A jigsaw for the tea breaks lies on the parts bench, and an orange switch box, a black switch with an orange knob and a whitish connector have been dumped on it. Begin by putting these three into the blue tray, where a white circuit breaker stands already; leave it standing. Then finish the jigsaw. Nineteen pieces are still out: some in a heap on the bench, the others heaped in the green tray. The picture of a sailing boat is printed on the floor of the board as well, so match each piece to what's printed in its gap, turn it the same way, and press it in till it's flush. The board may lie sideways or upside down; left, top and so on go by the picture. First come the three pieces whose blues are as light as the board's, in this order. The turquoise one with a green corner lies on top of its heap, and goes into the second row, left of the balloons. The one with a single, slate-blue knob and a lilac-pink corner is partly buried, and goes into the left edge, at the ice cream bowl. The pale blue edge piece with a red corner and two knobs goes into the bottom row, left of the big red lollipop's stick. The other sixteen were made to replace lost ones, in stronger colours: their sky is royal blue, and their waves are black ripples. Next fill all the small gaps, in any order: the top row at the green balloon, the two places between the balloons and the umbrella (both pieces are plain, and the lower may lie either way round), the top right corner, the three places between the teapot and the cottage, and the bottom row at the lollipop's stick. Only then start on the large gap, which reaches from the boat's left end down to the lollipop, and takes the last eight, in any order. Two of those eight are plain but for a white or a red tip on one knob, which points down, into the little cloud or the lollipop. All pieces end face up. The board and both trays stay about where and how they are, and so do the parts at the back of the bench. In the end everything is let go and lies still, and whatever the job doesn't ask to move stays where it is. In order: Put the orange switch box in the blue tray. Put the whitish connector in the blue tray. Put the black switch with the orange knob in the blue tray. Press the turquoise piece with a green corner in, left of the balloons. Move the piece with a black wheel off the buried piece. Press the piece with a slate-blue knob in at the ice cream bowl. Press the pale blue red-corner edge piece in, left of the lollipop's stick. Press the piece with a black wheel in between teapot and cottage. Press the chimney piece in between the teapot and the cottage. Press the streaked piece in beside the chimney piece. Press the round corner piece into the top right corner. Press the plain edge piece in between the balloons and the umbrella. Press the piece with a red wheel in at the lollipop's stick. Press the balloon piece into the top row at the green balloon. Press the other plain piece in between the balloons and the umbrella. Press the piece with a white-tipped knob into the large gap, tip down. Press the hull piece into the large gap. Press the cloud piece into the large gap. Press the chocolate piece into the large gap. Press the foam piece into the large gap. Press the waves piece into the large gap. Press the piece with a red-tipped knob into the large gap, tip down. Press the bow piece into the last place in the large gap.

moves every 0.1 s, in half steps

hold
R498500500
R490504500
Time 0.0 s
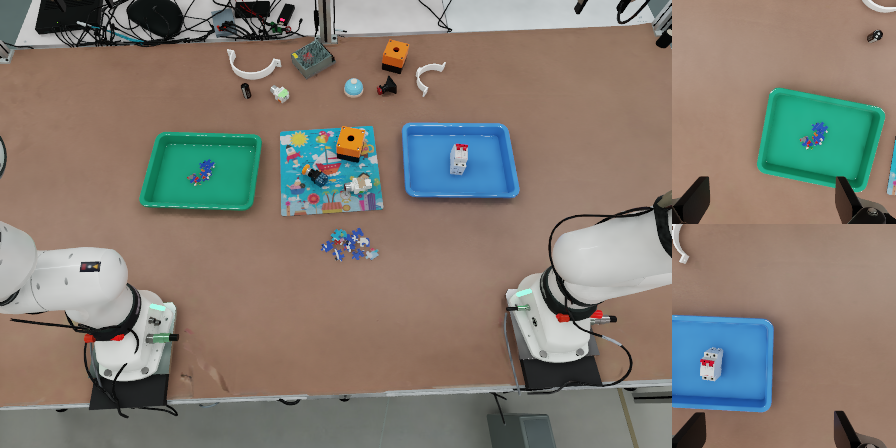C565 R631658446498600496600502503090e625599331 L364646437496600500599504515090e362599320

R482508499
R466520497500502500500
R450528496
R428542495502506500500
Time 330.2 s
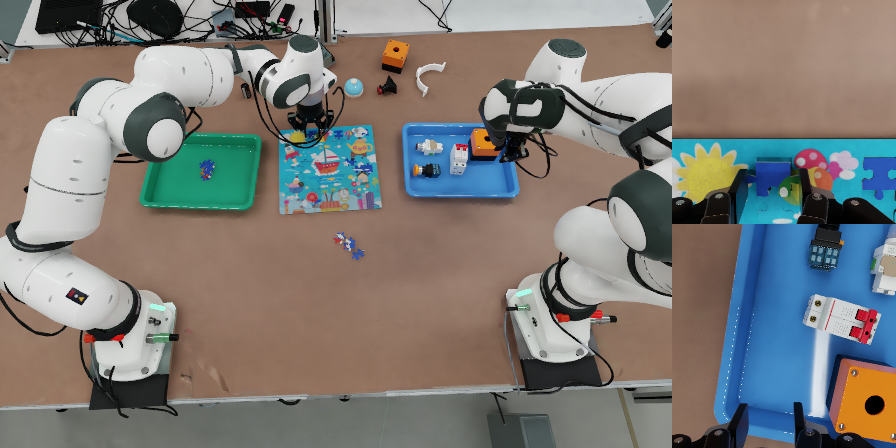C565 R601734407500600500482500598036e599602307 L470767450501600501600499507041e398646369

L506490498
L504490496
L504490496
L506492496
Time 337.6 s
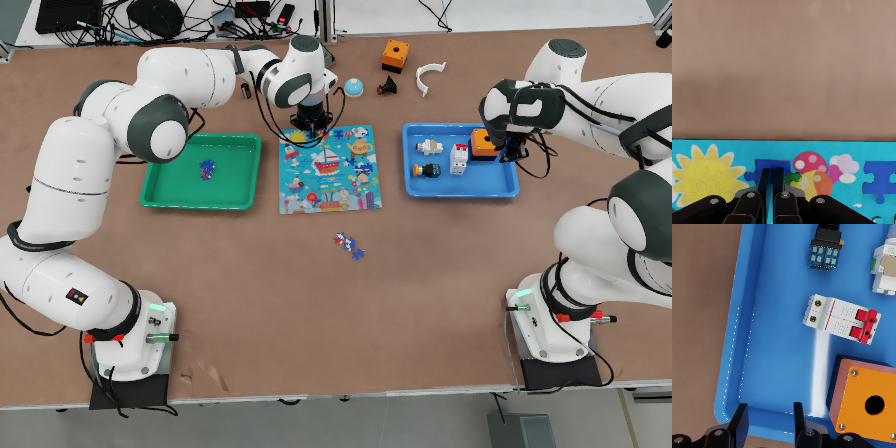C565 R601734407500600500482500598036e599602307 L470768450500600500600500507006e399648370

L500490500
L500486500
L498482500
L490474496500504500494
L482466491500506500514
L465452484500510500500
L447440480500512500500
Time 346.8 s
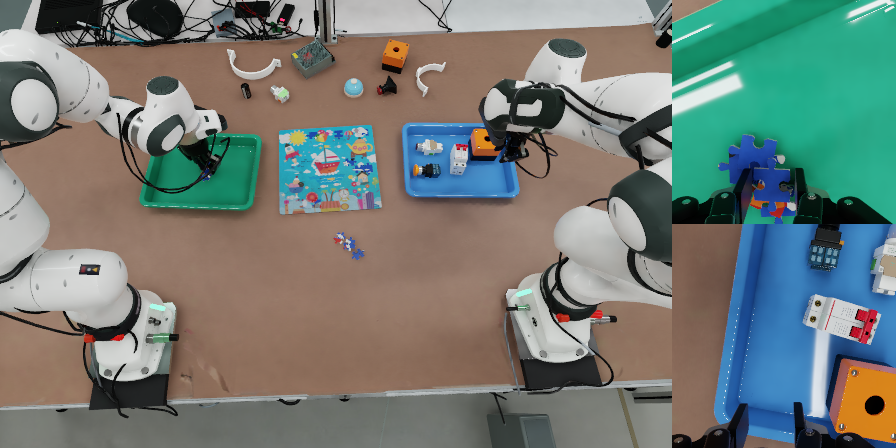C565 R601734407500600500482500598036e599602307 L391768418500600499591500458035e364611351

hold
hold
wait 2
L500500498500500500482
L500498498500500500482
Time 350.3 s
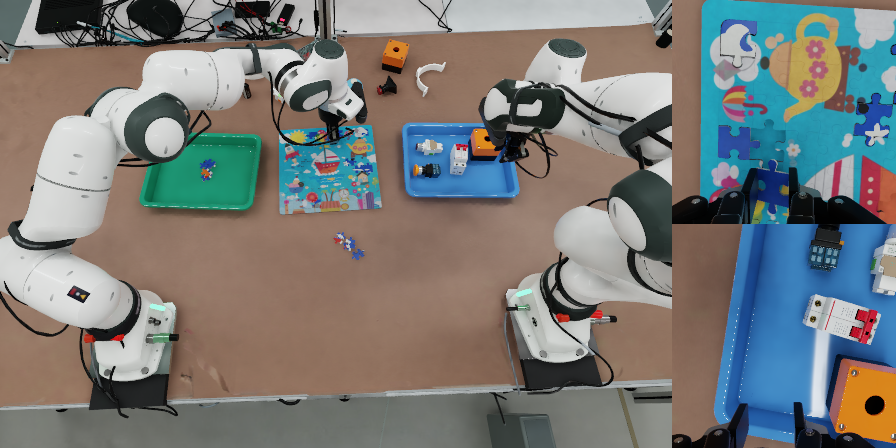C565 R601734407500600500482500598036e599602307 L487764444500600501513501401025e400652371

L543508518496516500490
L529502513496512500490
L520498507496510500490
L512494505496508500490
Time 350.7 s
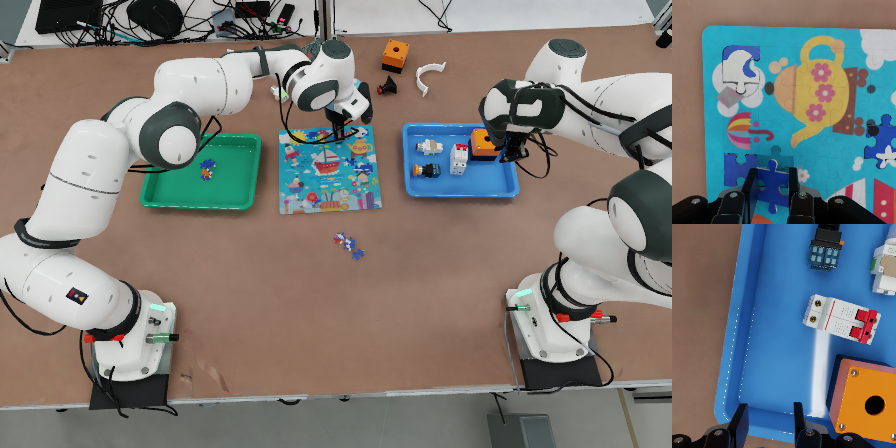C565 R601734407500600500482500598036e599602307 L490766446500600501510501400025e403658371

L510492500496506502490
L508490498496506502490
L508492496496506502490
L510494496496506500490
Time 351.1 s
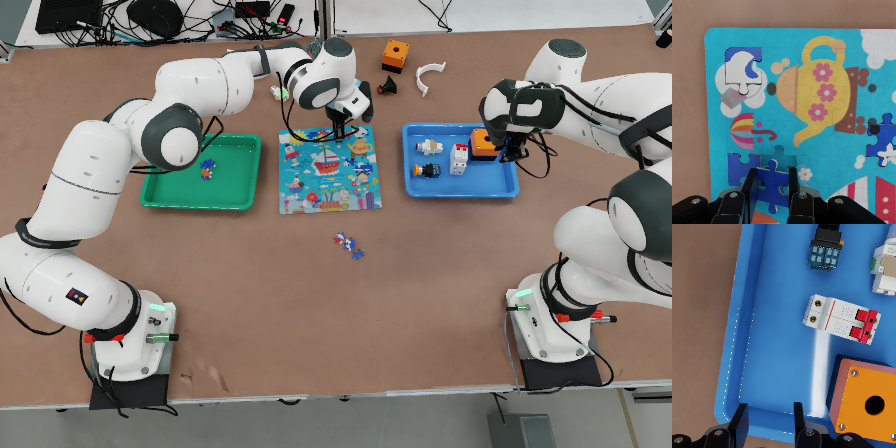C565 R601734407500600500482500598036e599602307 L490765446499600501508501400025e404659371

L508498494
L506500496
L502502496
hold
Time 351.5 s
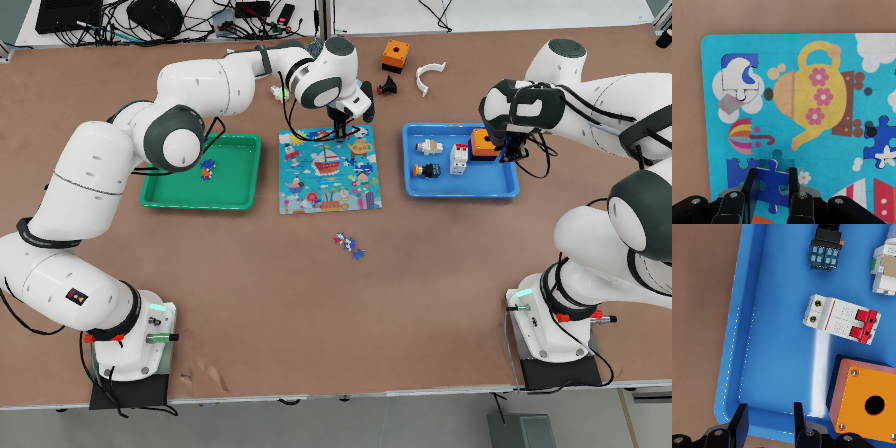C565 R601734407500600500482500598036e599602307 L491765446499600500506500400025e405660371

hold
L500498496
L500496496
L500496498
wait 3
L498498496
hold
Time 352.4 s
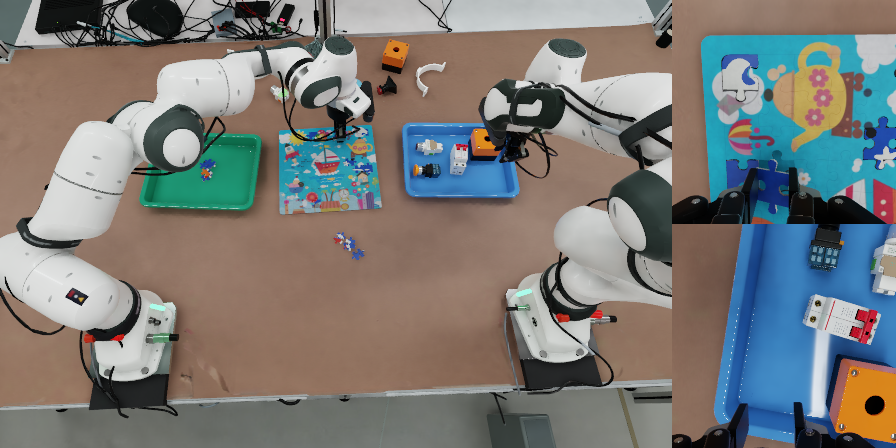C565 R601734407500600500482500598036e599602307 L491765446500600500507500400025e404660371

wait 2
L500502496500498500490
L500504496
L500508496500496500490
L500510496500494500490
L500512496500494500490
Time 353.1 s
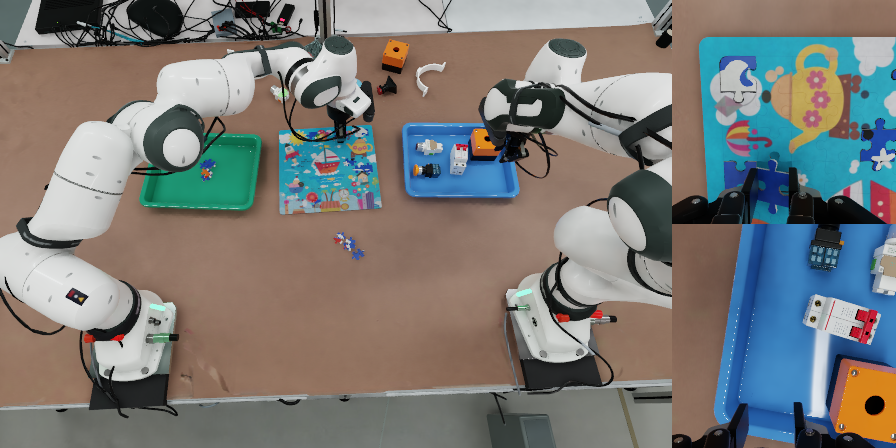C565 R601734407500600500482500598036e599602307 L492765445500600499507499400025e404660371

L500514498502494502490
L500516498502494502490
L500516498502494502490
L500516498502494502490
L500514500502494502490
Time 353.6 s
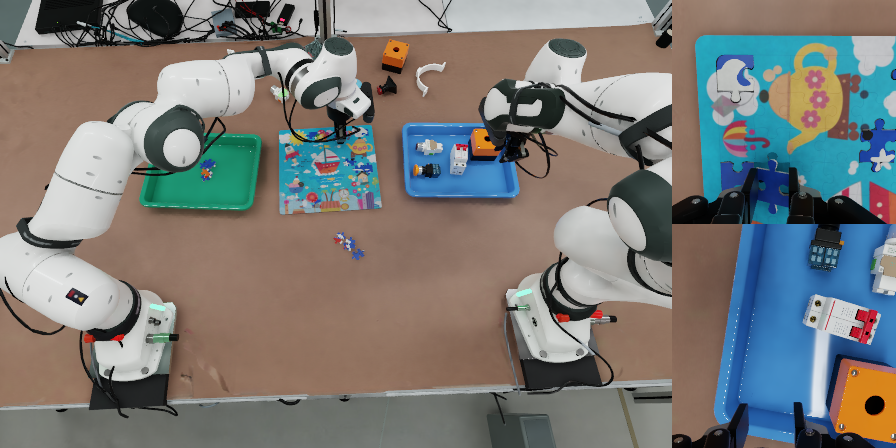C565 R601734407500600500482500598036e599602307 L492766445500600498508498400025e405660371

L500512500502494502490
L502510502
L502506504
L502502504
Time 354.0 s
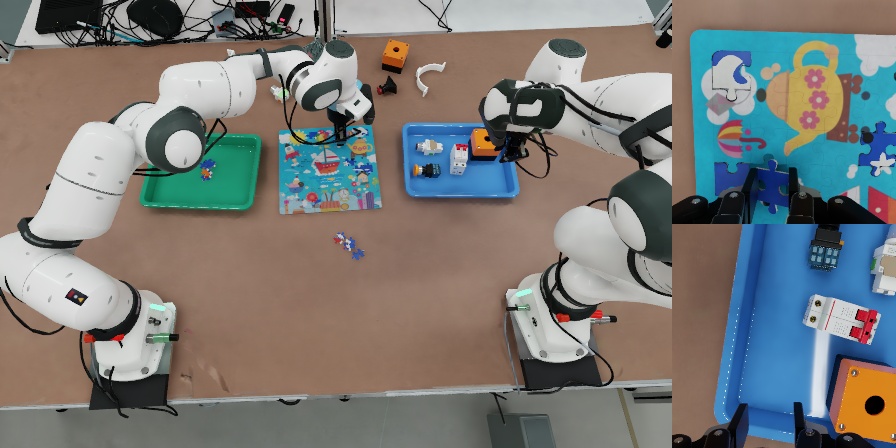C565 R601734407500600500482500598036e599602307 L491768444499600498510498400025e405661371

L502500506
L502498508
L502498508
L502498506
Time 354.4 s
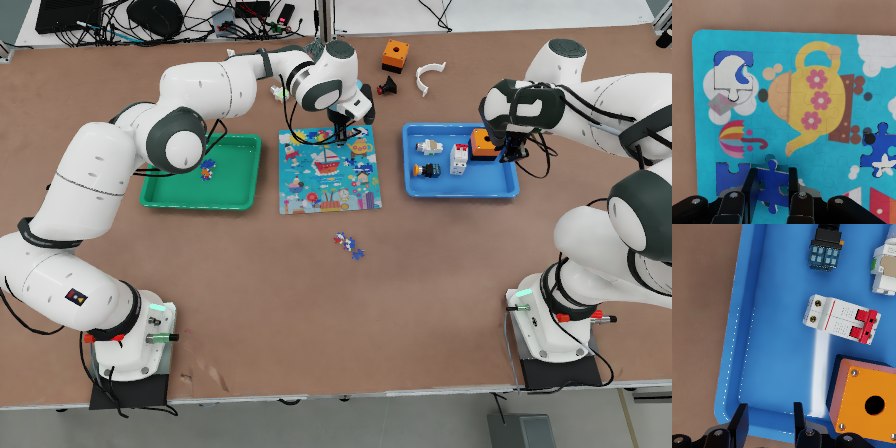C565 R601734407500600500482500598036e599602307 L491767445499600499510499401025e405661371

L502500504
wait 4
L502502502
L500502504
hold
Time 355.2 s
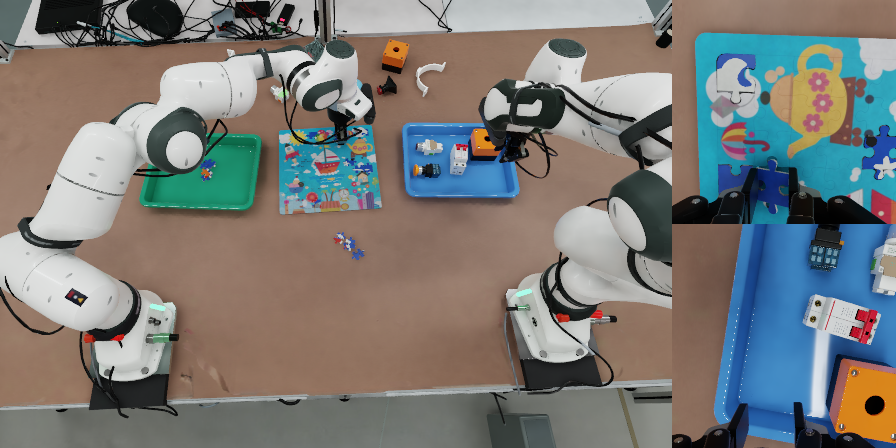C565 R601734407500600500482500598036e599602307 L492767445500600499510499401025e405661371

hold
hold
hold
hold
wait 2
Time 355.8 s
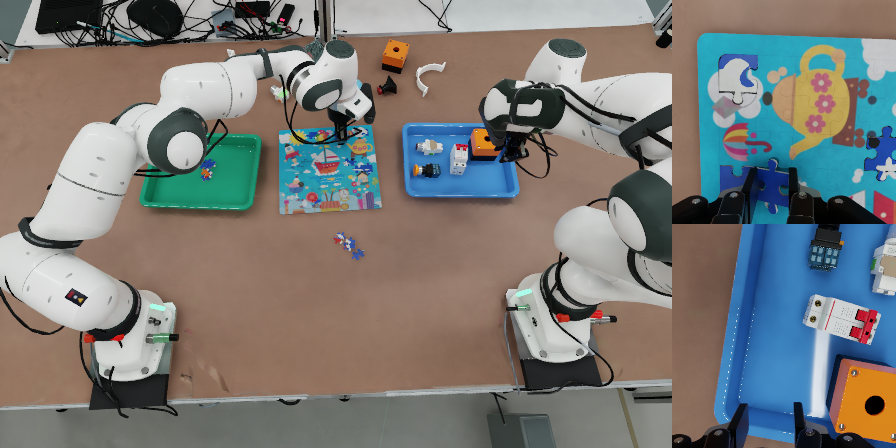C565 R601734407500600500482500598036e599602307 L492768445500600499511499401025e405662371

L498498500500502500514
L498498500500502500507
L498498500500502500507
L500498500
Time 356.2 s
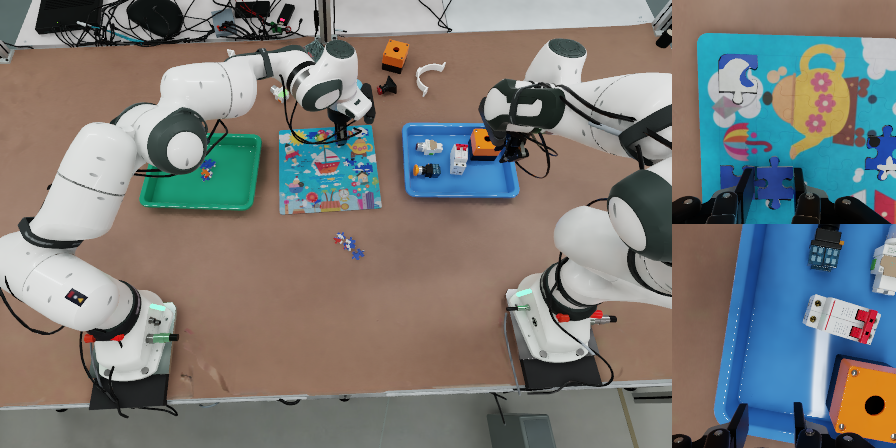C565 R601734407500600500482500598036e599602307 L492768445500600499510499400032e405662371

L500498498
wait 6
L500496498
L500492498
L498488500
L498484500
L496484500
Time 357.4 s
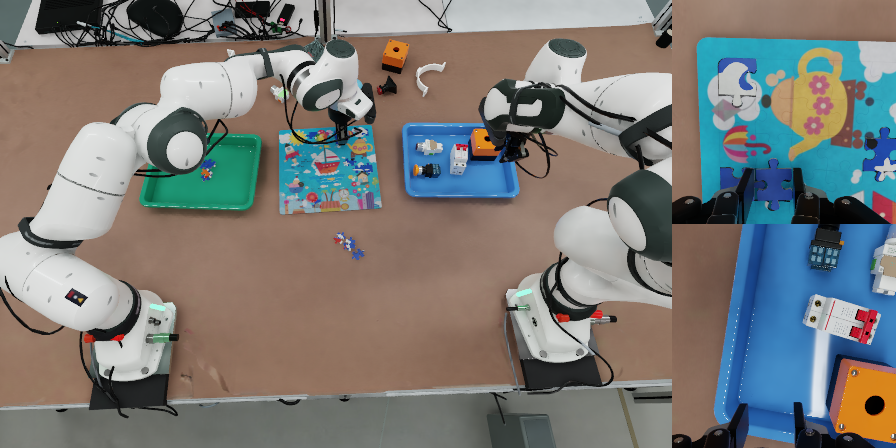C565 R601734407500600500482500598036e599602307 L492767445500600500509500400032e405661371

L494484500
L494490500500500500474
L492496498500500502474
L492500498500500502475
